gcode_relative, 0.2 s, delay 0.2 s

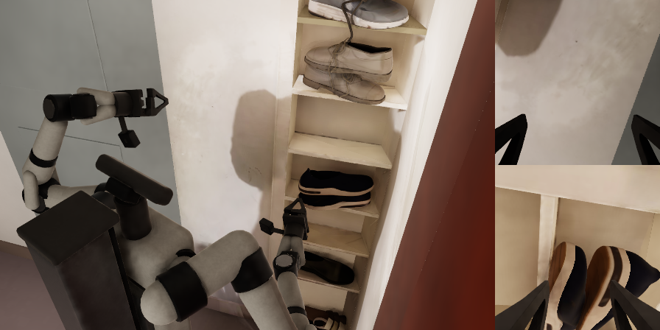R 566 -81 -168, 92 38 8, -14 13 98, 52. L 320 256 199, 93 1 -36, -13 94 -31, 89. Base. Camera -313 -544 736, 63 48 -60, 61 -80 0

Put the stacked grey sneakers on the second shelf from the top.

T1 G91 G1 X3.1 Y-14.3 Z53.3 A1.4 B0.4 C-1.5 S61.6
